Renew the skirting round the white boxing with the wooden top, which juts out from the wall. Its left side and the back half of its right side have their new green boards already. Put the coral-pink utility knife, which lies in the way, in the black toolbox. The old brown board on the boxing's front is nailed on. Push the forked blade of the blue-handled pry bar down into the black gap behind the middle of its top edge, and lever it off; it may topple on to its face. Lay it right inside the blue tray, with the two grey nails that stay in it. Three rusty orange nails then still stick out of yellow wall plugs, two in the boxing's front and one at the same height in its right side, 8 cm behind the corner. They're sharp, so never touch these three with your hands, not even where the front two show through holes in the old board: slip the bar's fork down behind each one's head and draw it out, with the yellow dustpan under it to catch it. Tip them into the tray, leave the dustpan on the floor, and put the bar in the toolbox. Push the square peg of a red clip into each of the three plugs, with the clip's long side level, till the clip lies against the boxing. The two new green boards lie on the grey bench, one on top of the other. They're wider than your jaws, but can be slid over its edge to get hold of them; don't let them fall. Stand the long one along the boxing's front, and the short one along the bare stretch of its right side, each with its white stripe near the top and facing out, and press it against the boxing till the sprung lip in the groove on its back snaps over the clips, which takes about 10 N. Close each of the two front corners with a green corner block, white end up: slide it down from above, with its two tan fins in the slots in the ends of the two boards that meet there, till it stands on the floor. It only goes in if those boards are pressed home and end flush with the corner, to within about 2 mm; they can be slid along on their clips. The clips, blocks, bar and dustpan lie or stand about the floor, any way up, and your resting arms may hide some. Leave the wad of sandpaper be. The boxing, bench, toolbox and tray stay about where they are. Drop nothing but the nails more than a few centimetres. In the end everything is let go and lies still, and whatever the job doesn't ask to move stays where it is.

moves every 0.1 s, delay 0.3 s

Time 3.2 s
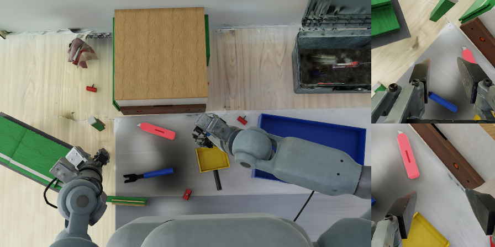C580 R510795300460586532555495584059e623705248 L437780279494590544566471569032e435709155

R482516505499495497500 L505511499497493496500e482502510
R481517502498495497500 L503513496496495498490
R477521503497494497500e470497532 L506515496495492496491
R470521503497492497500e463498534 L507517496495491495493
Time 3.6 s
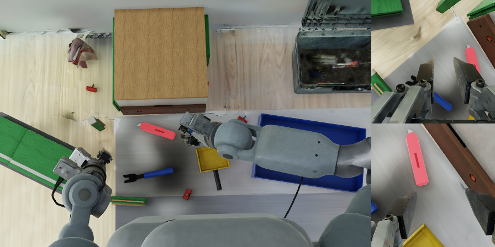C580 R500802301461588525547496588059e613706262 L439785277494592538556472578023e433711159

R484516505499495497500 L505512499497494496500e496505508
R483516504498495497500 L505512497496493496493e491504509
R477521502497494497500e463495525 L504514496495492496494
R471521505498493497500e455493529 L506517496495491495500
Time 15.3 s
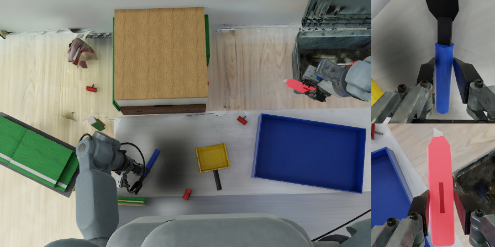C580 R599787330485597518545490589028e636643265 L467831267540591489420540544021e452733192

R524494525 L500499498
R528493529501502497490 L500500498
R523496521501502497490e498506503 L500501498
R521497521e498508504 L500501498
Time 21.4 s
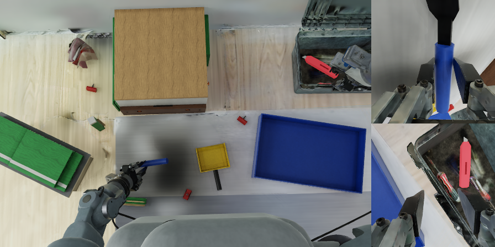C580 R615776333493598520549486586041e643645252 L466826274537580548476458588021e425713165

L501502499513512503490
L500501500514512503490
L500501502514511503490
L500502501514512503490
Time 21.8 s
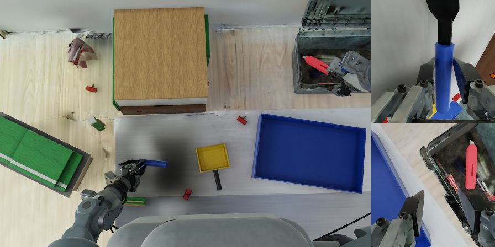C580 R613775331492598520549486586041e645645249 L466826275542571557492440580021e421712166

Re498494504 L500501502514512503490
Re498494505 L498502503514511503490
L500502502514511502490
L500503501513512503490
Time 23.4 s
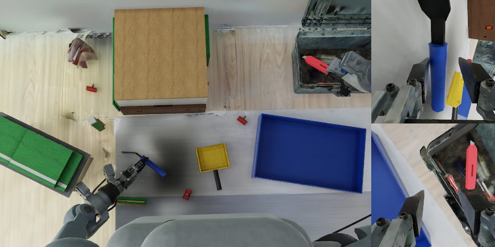C580 R612775331492598521549486586041e644642251 L467828277562544565526410536035e414717182

Re497494505 L491494500
Re497493506 L491494501
L490494501
L489494501
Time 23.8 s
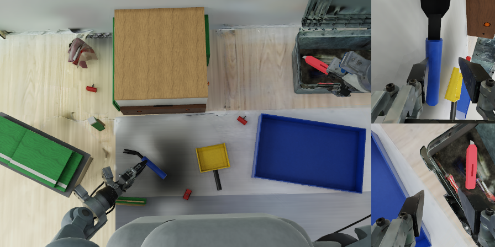C580 R612775331491597521549486586041e644642251 L466826275563544564525410536035e413715180

L489495503
L490497505
L491497506
L491498506
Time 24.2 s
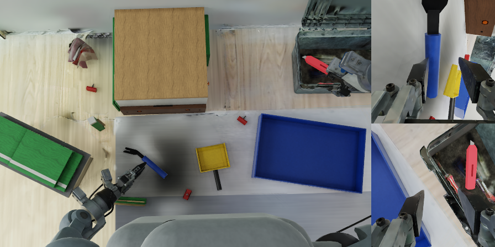C580 R612775331492598521549486586041e643641252 L466825273563544564525410536035e412714179

L491498506
L491498506
L491498506
L491498506
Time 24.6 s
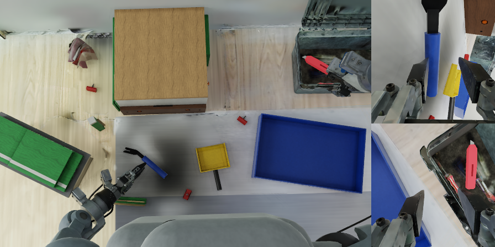C580 R613775331492598521549486586041e643640252 L466825273563543564525410536035e411713178

L491498506
L491498506
L491498506
L491498506
L491498506
L491498506
R487503493499496501510 L491494507499498504500
R474506486499493503510 L492490507497497508500
R468508482498493503507 L495484508497498509500
R469509480498493503511 L496486510497498509507
R468509481498492504510 L495491511496498510507
R470509481498493503507 L496494510495498510505
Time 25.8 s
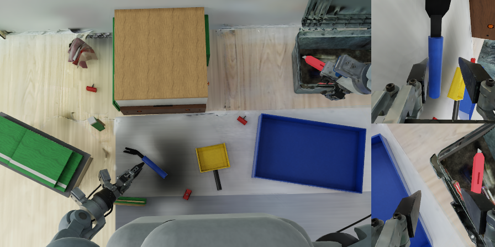C580 R606776328488597520544487589049e643640253 L464824273558551563531414541035e410711175

R470509481498493503512 L496494511495498510505
R468509480498492503510 L496494510495498510500
R470509481498492503507 L496494510496498509500
R468508481498493504512e498509505 L496494510496498510505
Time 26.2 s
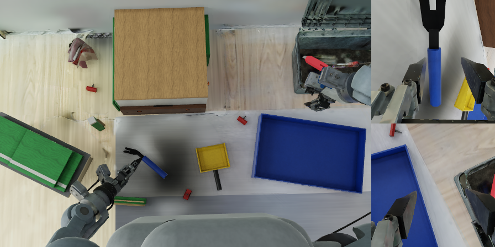C580 R594779321482597516535491593060e642641256 L461823276547565560543424549042e408707172

R468508482498493503510e498511505 L495496510495498511505e508505498
R468507482498493503507 L498494511495498509500e509507500
R468507482499492504508 L497494512495498509505
R468508482499492504507 L495494513496498510500
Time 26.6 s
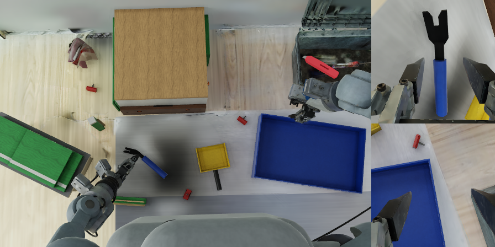C580 R582783314476596511526495597074e640643259 L457823278533577554553437557047e408707171

R470508482498493503505 L498494512496498510500
R469507483498493503500 L499496511495498510505
R468507482499493504500 L499496512495498510505
R469507482499493504500e494514508 L498495512496498509500
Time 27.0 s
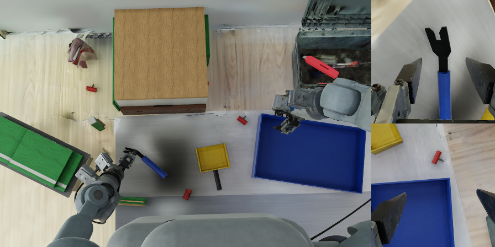C580 R569786307471595507515498599083e638646263 L454822281519586548560451564052e412710172

R482505489499496502500e498511503 L497496512494498511500
R493501496 L495497513492498514500
L497495516493497515500
L496496515492497515500e527525528
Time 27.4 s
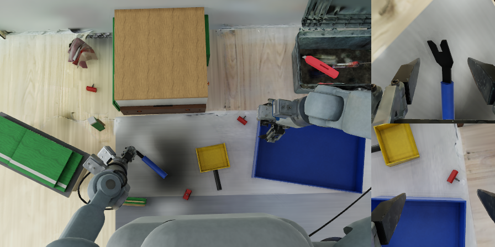C580 R558789301466594503506499600084e635649267 L451822283503592540564468570056e416716177

L498507511493498512500
L498515510494498511500
L499523501496499506500
L504525498
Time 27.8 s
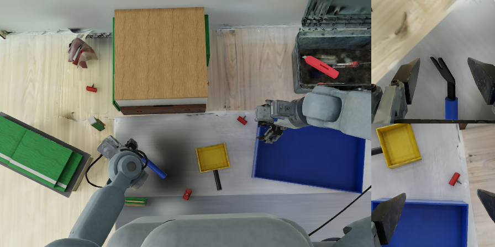C580 R557789301466594502506500600084e635650268 L448821287480594528565492575056e425725187

L495516490
L492505488
L489500488
L489498489
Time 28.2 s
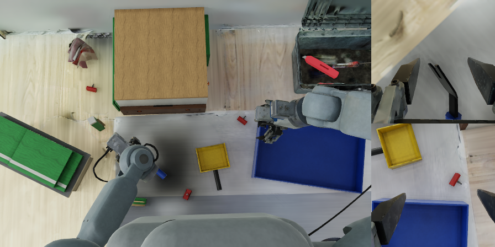C580 R557789300466594502506500600084e635650268 L447829288473594523565499576056e430729193

L490498489
L490498489
L506490494503496504500
L522483499506493508500
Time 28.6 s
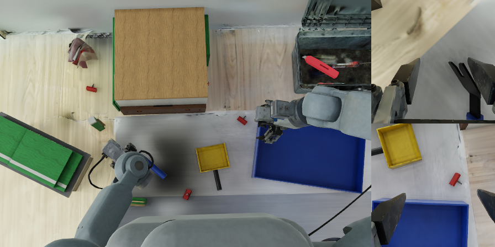C580 R557789300466594502506500600084e635650268 L443830283473594523565500576056e428727189

L532487501505495504500
L525492501505494505500
L518492502506493508500
L521497500504495505500
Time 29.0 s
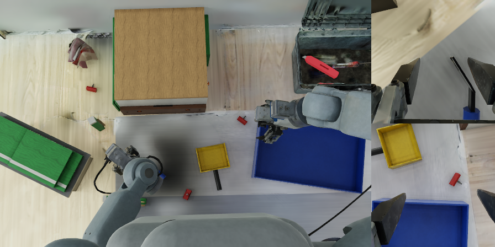C580 R557789300466594502506500600084e635650268 L446826280465590525560501580056e432727186

L515500499503495505500
L511500501504494507500
L513502500504495506500
L509502500502497503500e506504510
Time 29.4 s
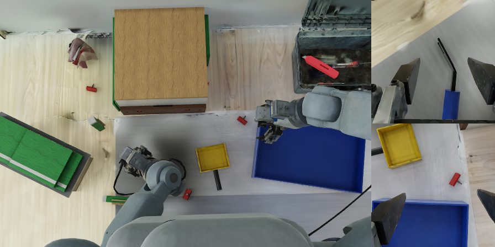C580 R557789300466594502506500600084e635650268 L452823280454584528552500585056e441730187

L506502499501497503493e503503511
L505500502502497504493
L508501501503497504495
L508501501503497504500
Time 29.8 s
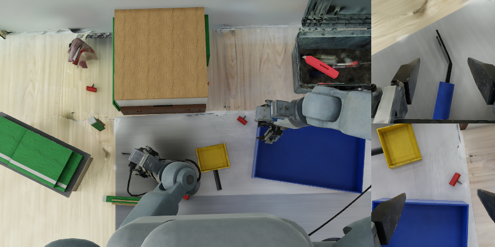C580 R557789300466594502506500600084e635650268 L456823280445579527545501589056e448732190

L508502500502497504500
L506501501501498503500
L503501501
hold
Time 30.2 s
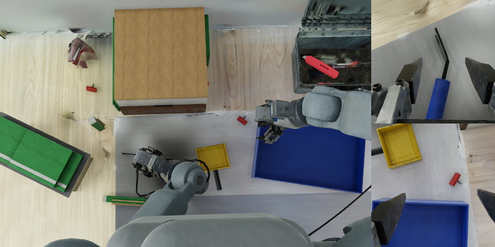C580 R557789300466594502506500600084e635650268 L458823280439575527541500591051e452733193

hold
L501499502
hold
hold
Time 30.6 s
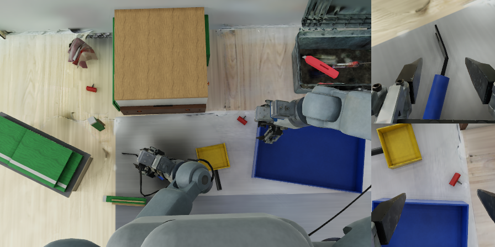C580 R557789300466594502506500600084e635650268 L459824280438573527540500592051e455734194

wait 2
L504506496501497502500
L508510492502495503500
L511513489501495503500
L507511491500496503500
L504506495
L501506499
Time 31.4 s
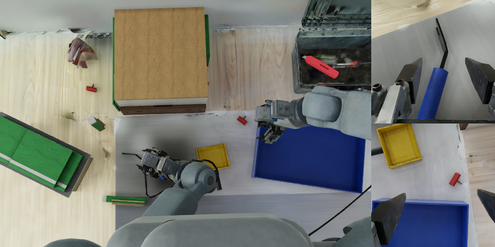C580 R557789300466594502506500600084e635650268 L461826279434571526535499594051e458734196

L501508499
L500508499
L500507499
L501507499
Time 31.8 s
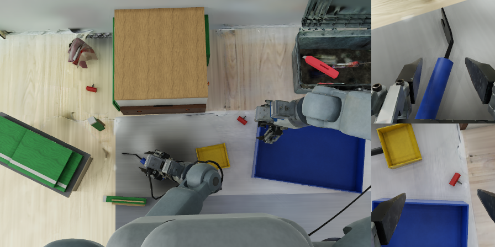C580 R557789300466594502506500600084e635650268 L462828277432569524533499594051e461735199

L501504499500500500460
L501502500500500500460
L501501500500500500460
L500501499500500500477
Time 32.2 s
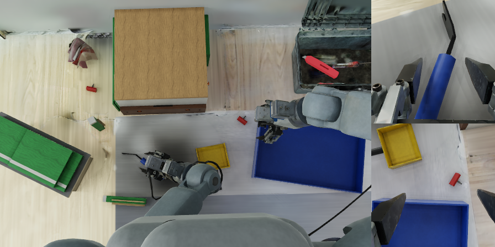C580 R557789300466594502506500600084e635650268 L462831277432569524533499595045e461735200

L501501499500500500481
L501501499500500500481
L500501499499500500481
L500499499
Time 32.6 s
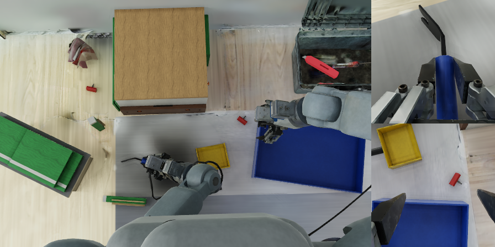C580 R557789300466594502506500600084e635650268 L462831277432569524533499594020e461735201

L500496499
L500497499
hold
hold
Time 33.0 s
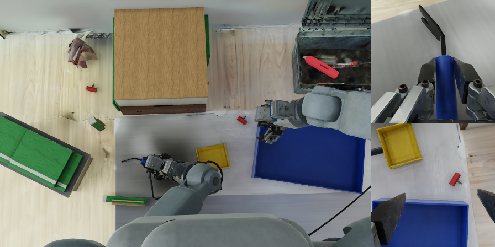C580 R557789300466594502506500600084e635650268 L462831277432569524533500594020e461735201

hold
L503483505502501494490
L507467510503502488490
L511467515504503483490e481493471
L513473518505503480490e482493475
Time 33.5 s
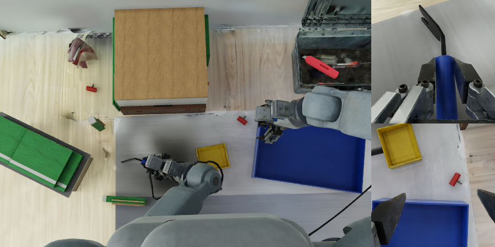C580 R557789300466594502506500600084e635650268 L462830277433570524533500594020e459735199

L510477515504501480490
L508476518505502481490
L510475519505503481490
L509475517504502481490e467493496
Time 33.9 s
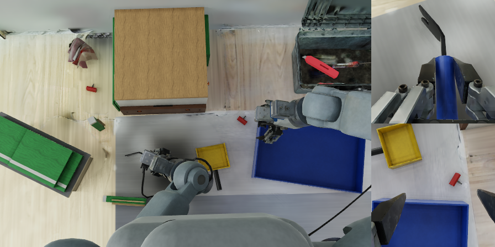C580 R557789300466594502506500600084e635650268 L468819282454584529536487592020e451732190

L509475518505502481490e466492498
L508475521505503482490
L508476519504503481490
L507476519505502481490
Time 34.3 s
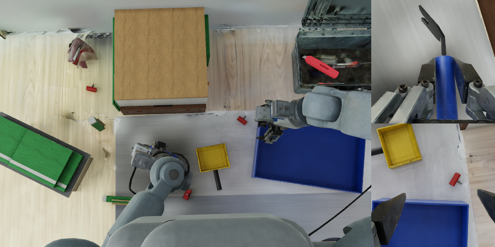C580 R557789300466594502506500600084e635650268 L473811288481592535534473590020e439729186

L506476518505502482490
L507477517504502482490
L505478519504502482490
L504479520504502482490
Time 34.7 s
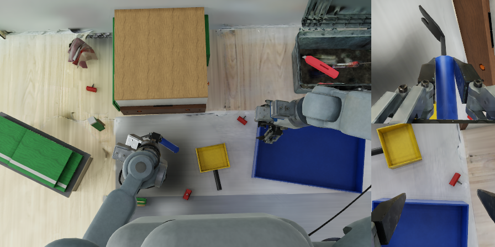C580 R557789300466594502506500600084e635650268 L479802294510591540528459587020e430726184

L503481521504502482490
L501485523504502482490
L497492525504502483490
L494497523503501486490
